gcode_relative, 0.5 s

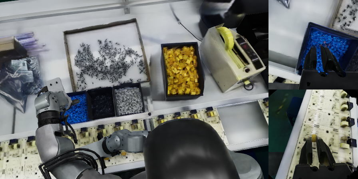R 118 230 88, -16 71 -68, 97 23 2, 8. L 331 315 68, 29 13 -95, 30 -95 -3, 10. Camera 64 81 798, 37 -5 -93, -13 -99 0

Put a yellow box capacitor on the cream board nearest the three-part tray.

T1 G91 G1 X0.3 Y-0.1 Z0.0 A0.1 B0.0 C0.2 S0.0
T2 G91 G1 X0.0 Y0.0 Z0.0 A-0.1 B0.1 C-0.1 S10.1
